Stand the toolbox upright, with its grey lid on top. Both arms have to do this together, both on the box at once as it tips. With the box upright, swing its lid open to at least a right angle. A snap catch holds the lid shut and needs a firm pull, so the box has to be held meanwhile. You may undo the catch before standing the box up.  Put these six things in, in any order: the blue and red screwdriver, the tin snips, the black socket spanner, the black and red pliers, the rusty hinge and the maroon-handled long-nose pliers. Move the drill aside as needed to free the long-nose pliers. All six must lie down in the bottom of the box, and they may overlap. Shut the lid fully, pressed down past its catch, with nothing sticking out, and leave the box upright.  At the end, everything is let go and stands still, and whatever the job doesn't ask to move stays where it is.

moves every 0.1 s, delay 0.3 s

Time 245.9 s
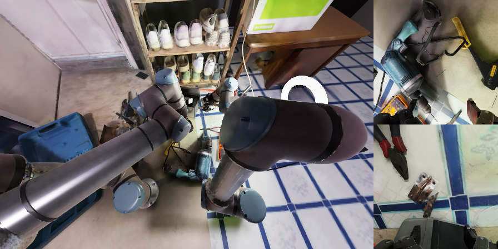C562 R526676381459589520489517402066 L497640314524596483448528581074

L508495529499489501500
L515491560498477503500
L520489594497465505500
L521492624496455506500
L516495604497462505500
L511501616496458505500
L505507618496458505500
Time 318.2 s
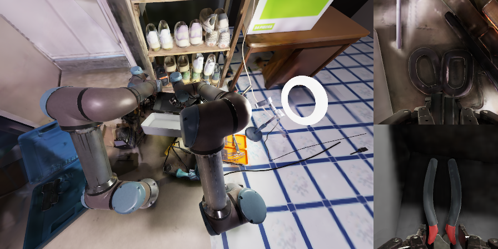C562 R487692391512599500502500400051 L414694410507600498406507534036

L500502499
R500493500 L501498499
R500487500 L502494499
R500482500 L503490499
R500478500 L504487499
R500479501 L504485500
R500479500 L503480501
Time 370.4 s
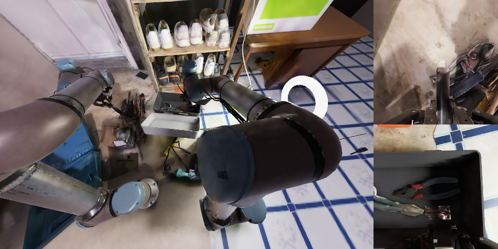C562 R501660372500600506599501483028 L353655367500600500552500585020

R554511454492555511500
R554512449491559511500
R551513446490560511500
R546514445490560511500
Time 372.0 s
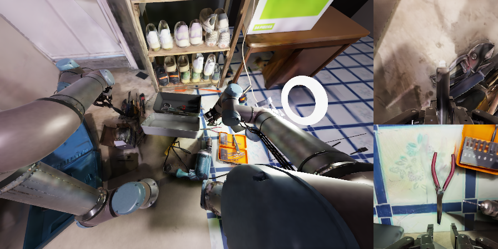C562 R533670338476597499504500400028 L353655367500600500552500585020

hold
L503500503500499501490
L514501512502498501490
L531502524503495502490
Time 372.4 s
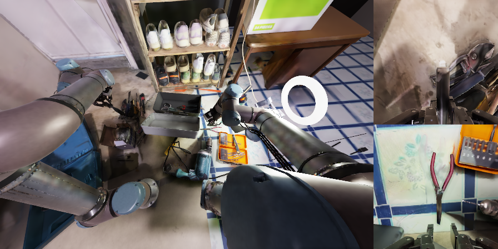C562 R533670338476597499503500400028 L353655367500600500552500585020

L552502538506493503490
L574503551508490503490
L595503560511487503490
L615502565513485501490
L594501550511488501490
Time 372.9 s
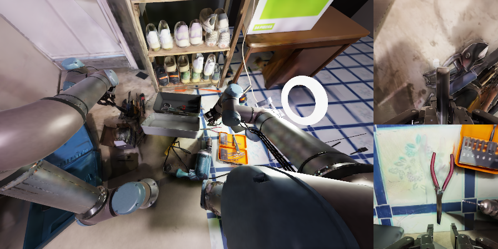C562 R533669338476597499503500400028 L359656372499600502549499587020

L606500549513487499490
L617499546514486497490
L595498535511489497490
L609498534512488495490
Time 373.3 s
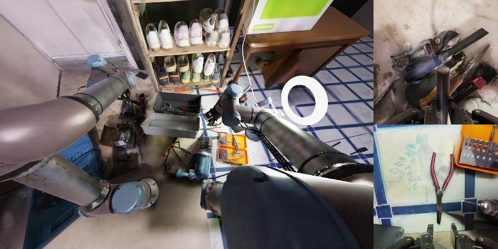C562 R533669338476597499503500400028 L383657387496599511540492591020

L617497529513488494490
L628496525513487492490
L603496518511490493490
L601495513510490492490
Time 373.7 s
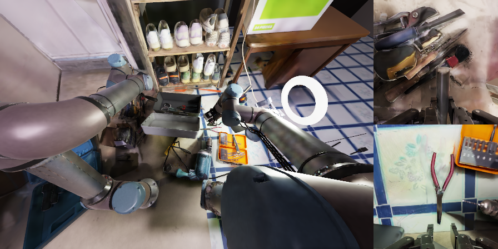C562 R533669338476597499503500400028 L407657396497598520530482594020

L592495508509491492490
L584495505508492492490
L568496502506493493490
L547496501504495495490
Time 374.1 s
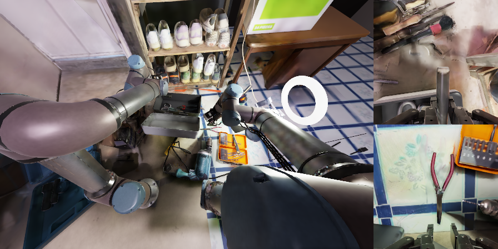C562 R533669338476597499503500400028 L434657402500596529519471594020

L528497500503497497490
L515497500
L507498500
L504498500
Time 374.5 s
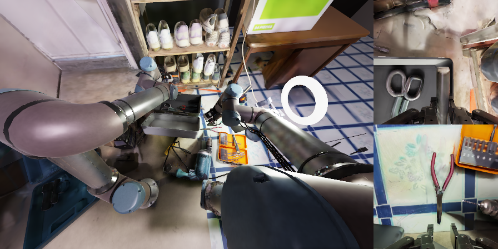C562 R533669338476597499503500400028 L451656403504594534512466593020

L502498501
L501498501
hold
hold
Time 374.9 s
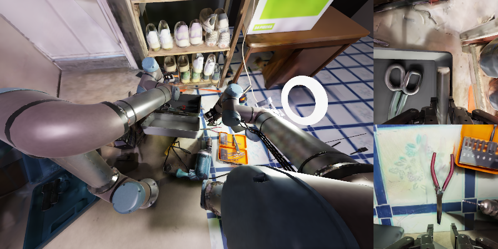C562 R533669338476597499503500400028 L453656403504593535511464593020

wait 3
R500505500 L500506500
R500510500 L500512500
R500516500 L500518500
R500519500 L500524499
R500521500 L499527499
R500522500 L499528499
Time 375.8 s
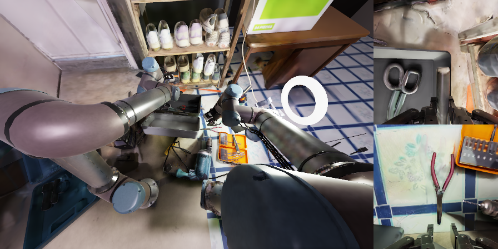C562 R533670338476597499503500400028 L454656403505593536511464593020

R500520500 L499525499
R500520500 L499526499
R500521500 L500526499
R500521500 L500527499
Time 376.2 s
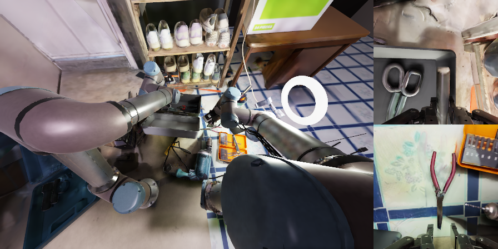C562 R533675338476597499503500400028 L454661403505593536511464592020

R500522500 L500527499
R500522500500499500500 L500528499
R500523500 L499528498
R500521500 L499526498
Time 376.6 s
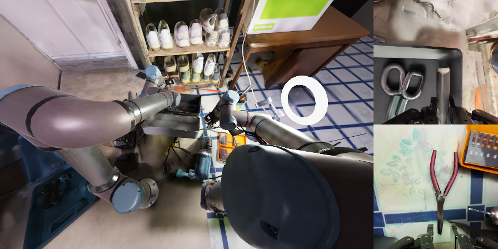C562 R533680338476597499503500400028 L454666403505593536511464592020

R500519500 L499526498
R499517500 L500526499
R499516500 L500527499
R499515499 L500527499
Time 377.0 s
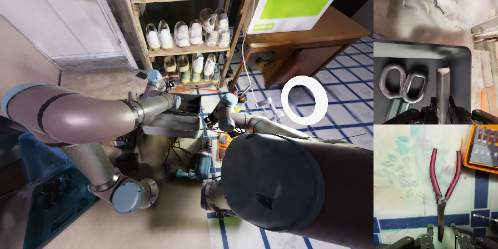C562 R533685338476597499503500400028 L454672403505593536511464592020

R500515499 L500528499
R500515499 L499528499
R500513500 L499526498
R500512500 L499522498
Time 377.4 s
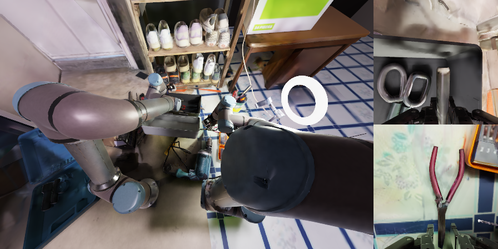C562 R533689338476597499503500400028 L454678403505593536511464592020

R500510500 L499518498
R500509500 L499514498
R500507500 L500511499
R500506500 L500509499
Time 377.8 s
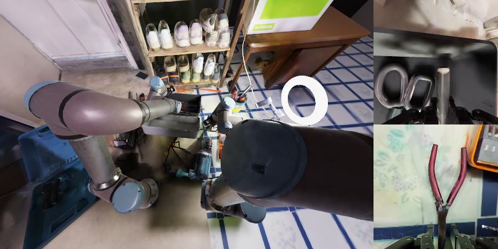C562 R533692338476597499503500400028 L454683403505593536511464592020

R500504500 L500507499
R500503500500500500472 L500506499499500500514
R500501500500500500472 L499505498499500500509
R500501500500500500472 L499504498499500500509
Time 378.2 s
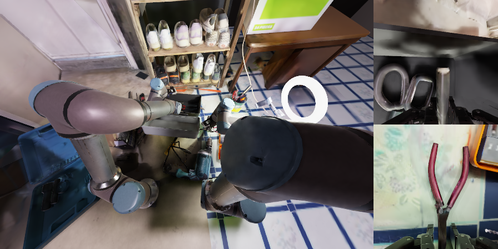C562 R533694338476597499503500400028 L454685403505593536511464592020

L499503499499500500509
R500500499500500500479 L499502499499500500506
R500500499500500500486 L500502499
R500500499500500500486
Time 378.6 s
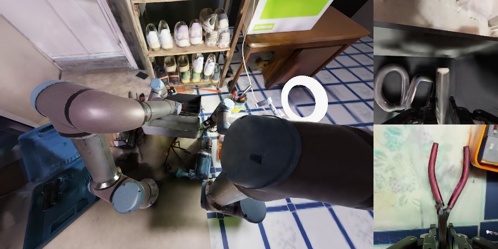C562 R533694338476597499503500400017 L454686403504593536511464593026

R500500499500500500486
hold
hold
hold
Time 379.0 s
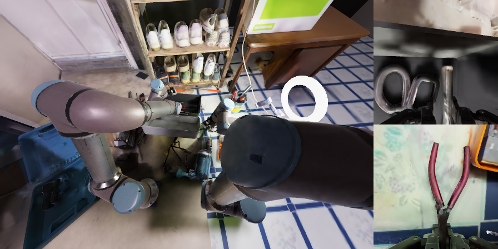C562 R533695338476597499503500400013 L454687403504594535511465593029

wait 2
R500495500 L500493500
R500491502 L500487500
R500486503 L500482500
R500485505 L500480500
R500481504 L500481500
R500479503 L500482500
R500477503 L500483500
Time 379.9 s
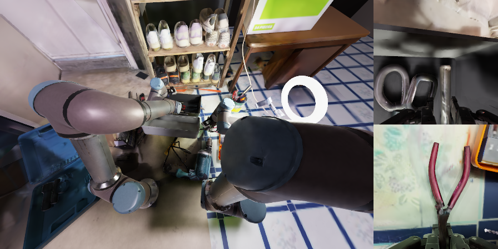C562 R533693338476597499504499400013 L454685403504594535511465593029

R500475503 L500483500
R500474503 L500483500
R500473502 L500484500
R500474502 L499484500
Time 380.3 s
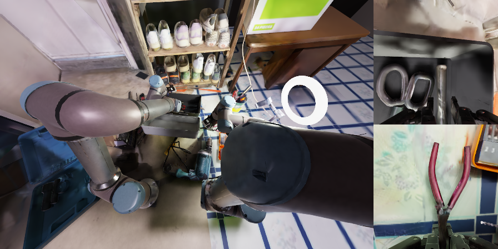C562 R533689339476597499504499400013 L454681403504594535511465593029

R500473502 L499483500
R500473502 L499482500
R500473502 L499481500
R500473502 L500480500
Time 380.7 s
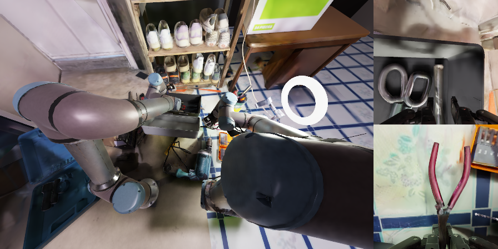C562 R533683339476597499504499400013 L454677403504594535511465593029

R500473502 L500479500
R500473502 L500479500
R500473502 L499479500
R500473502 L499479500501500500519
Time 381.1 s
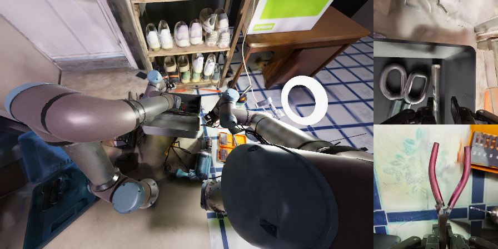C562 R533678339476597499504499400013 L454673403504594535511465593029

R500472502 L499479500501500500519
R500472502 L499480500501500500519
R500472502 L499480500500500500519
R500472502 L500480500500500500507
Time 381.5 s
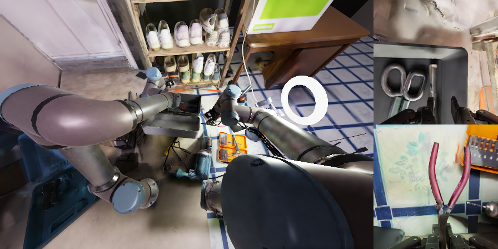C562 R533672340476597499504499400013 L454668403505594535511465593029

R500473502 L500480500
R500473501 L500480500
R500479501 L500484500
R500485501 L500489500
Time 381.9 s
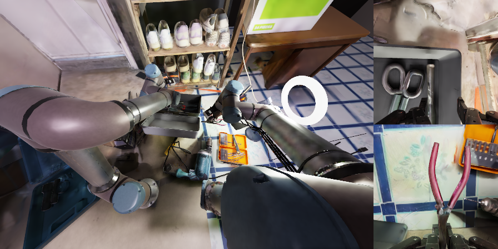C562 R533666340476597499504499400013 L454664403505593535511464593048

R500490501 L500493500
R500494501 L500496500
R500496501 L500497500
L500498500
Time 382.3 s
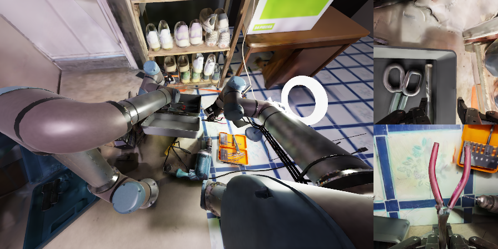C562 R533661340476597499504499400013 L454660403504593535511464593048

hold
hold
hold
hold
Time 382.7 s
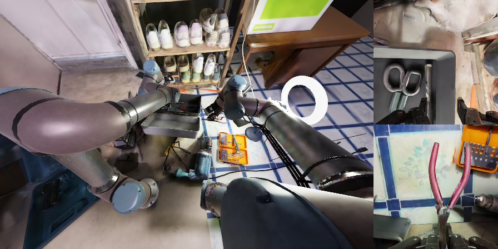C562 R533659340476597499503500400013 L454659403505593535511464593048

hold
hold
R500502499
hold
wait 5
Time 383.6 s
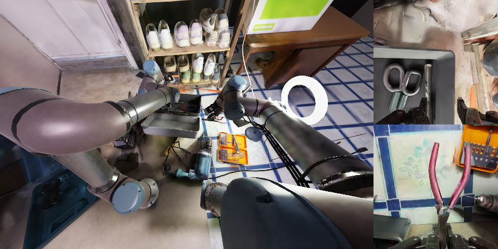C562 R533660340476597499503500400013 L454659403505593535511464593048

L495502497498498499500
L484507490495492497500
L467513478488483493500
L448518463481472488500
L432521446475461483500
L422521431469451480500
L418518417464443478500
L420513409461437477500
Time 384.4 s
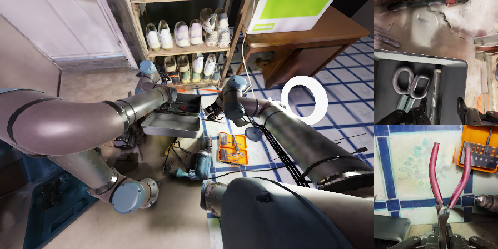C562 R533660340476597499504500400013 L447662399506596528498472596048

L426506405460435478500
L436500407461436479500
L448494415463441481500
L460491428468450485500
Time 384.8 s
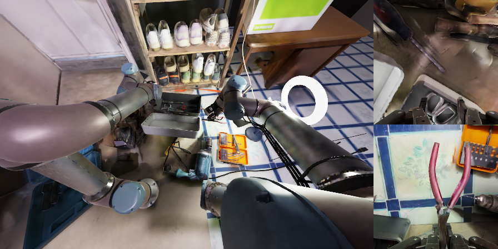C562 R533660340476597499504500400013 L428667380516599505453503588048

L473491446476462488500
L483493465484475493500
L491495480491485496500
L495497490495492498500
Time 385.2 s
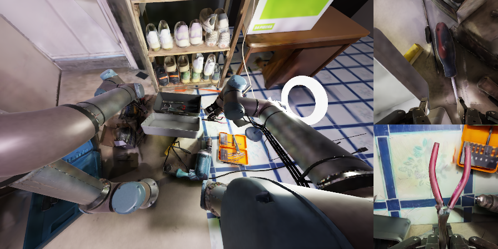C562 R533660340476597499504500400013 L415667360534593488421535551048

L498498495498496499500
L499499497
L499499498
hold
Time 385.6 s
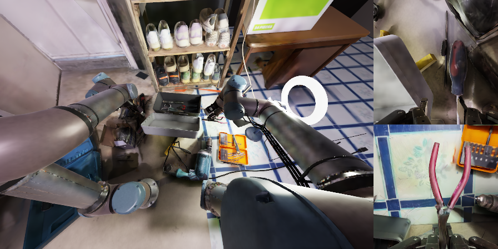C562 R533660340476597499504500400013 L412665353540590484416543533048

hold
hold
hold
R497499506
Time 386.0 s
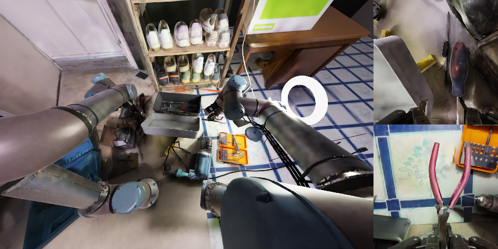C562 R533660340476597499504500400013 L412665353541590484416544532048

R488496522500503500490
R472493545500507499490
R451492570500511499490
R429493589500515499490
R408497600500517499490
R422500579500514500490
R411505577500515500490
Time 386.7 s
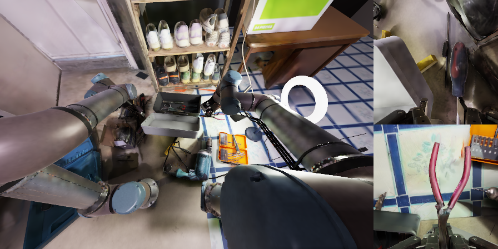C562 R527658349477597500499500400013 L411665353541590485416544532048

R407509569500514501490
R406512561500514501490
R419512548500511501490
R442510532500508501490
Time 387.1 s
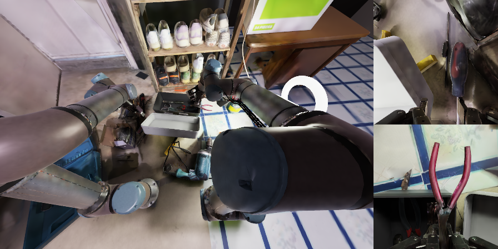C562 R507657370477597504486500401013 L412665353541590484416544532048

R464507518500504501490
R481505509
R491503504
R495503502
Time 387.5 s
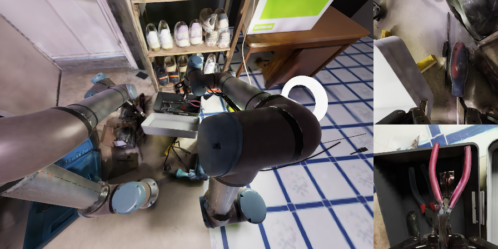C562 R488659383477597506476501403013 L412665353541590484416544532048

R497502501
R498502500
hold
hold
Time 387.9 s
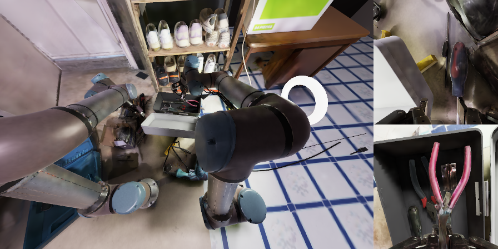C562 R485660384476597507475501403013 L412665353541590484416544532048

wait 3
R501505500 L500506500500500501500
R501510500 L500512500501501503500
R501515500 L500518500502501504500
R501518500 L500523499502501505500
R501520500 L500524499502501506500
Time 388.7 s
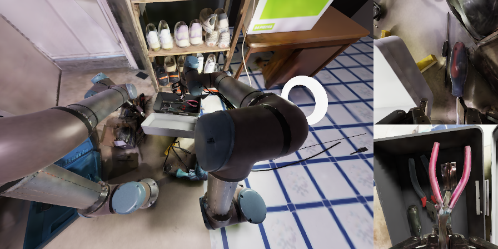C562 R484660384476597506475500403013 L411665353541590485416543532048

R501521500 L500525499502501506500
R501520500 L500524499502500506500
R501521500 L500525499502500506500
R501521500 L500525498502500506500
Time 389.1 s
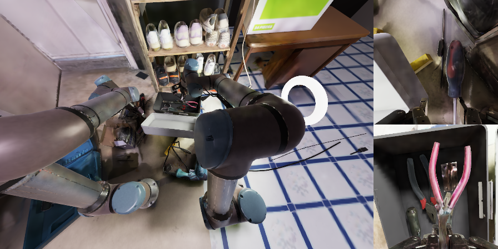C562 R484664384476597506475500403013 L411670353537592486414540534048

R501522500 L500526498502501506500
R501523500 L500526498502501506500
R500523500 L500526498502501506500
R500523500 L500526499502501505500
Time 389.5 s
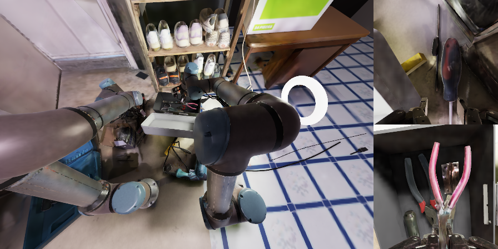C562 R484669384476597506475500403013 L411676353532594488413535534048

R500519500 L500521499501500504500
R500520500 L501519499
R501520499 L501517499
R501522499 L501516499
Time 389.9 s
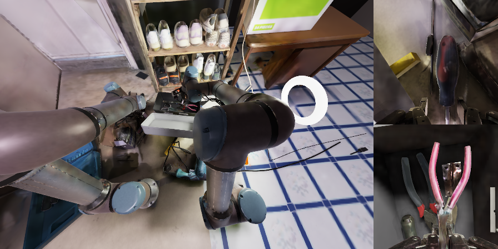C562 R484674384476597506475500403013 L411682353528595489411530536048

R501524499 L500516498
R500525500 L500516498
R500523500 L500515498
R500520500 L500514499
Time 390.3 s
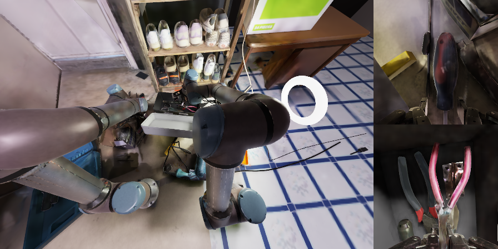C562 R484679384476597506475500403013 L411686353526596490411528536048

R500516500 L500513499
R501512500 L500510499
R501510500 L500509499
R501507500499500500514 L500506498500500500460
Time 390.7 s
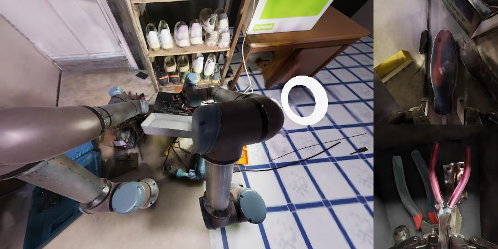C562 R484684384476597506475500403013 L411689353526596490411528535048

R500504500499500500509 L500504498500500500460
R500503500500500500509 L500503498500500500460
R500501500500500500509 L500502499
R500500500500500500509 L500501499500500500465
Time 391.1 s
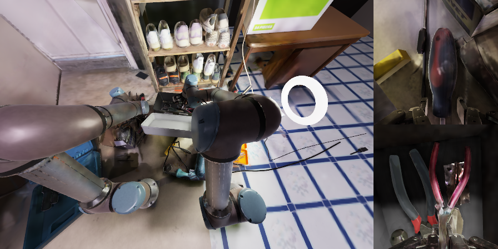C562 R484687384476597506475500403013 L411691353526596490411528536048

L500501499500500500469
L500501499500500500469
L500501499500500500469
hold
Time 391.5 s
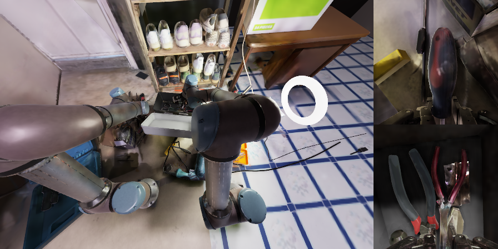C562 R484687384476597506475500403022 L411691353526596490411528536031

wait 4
R500494500 L500495499
R500488500 L500491499
R500482501 L500486499
R500479501 L500484500
R500479502501500500495 L500480502
R500481501501501500495 L499477502
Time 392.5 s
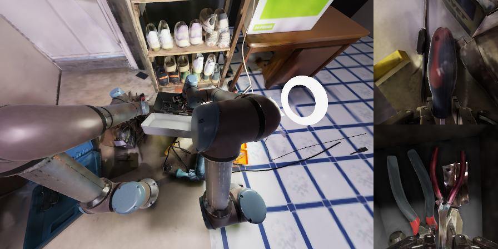C562 R484687384476597505475499403022 L411691352526596490411528536031

R500481501501500500495 L499475502
R500482501 L499474502
R500482501 L499473502
R500482501 L498472502
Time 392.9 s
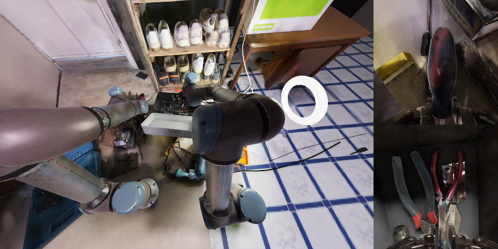C562 R484683384476597506475500403021 L411688352526596489411528535031

R500482501 L498473502
R500481501500500500483 L498473502
R500480501500500500483 L498473502
R500478501500500500483 L498472502
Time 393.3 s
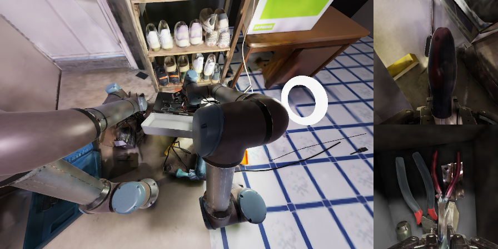C562 R484679384476597506475500403017 L411682352526596489411528535031

R500478501 L498472502
R500477501501500500490 L499472502
R500477501 L499472502
R500477501 L499472502
